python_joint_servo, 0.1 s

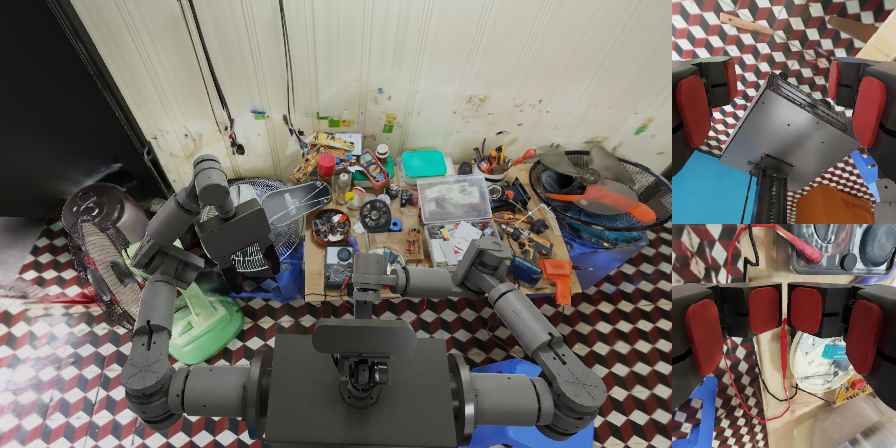R joints -18 111 14 -79 43 106 -3, 405 -23 47, 43 -1 -90, 90 -1 43, 2. L joints -158 -76 135 -91 -77 126 -101, 377 304 173, -16 -10 -98, 51 -86 0, 106. Camera -133 34 1333, 52 2 -85, 3 -100 -1
right.servo_j([-0.306, 1.935, 0.241, -1.372, 0.753, 1.857, -0.050])
right.gripper.move(0.002)
left.servo_j([-2.758, -1.323, 2.361, -1.587, -1.349, 2.197, -1.755])
left.gripper.move(0.106)

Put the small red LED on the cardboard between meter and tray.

right.servo_j([-0.312, 1.937, 0.233, -1.378, 0.745, 1.855, -0.037])
right.gripper.move(0.000)
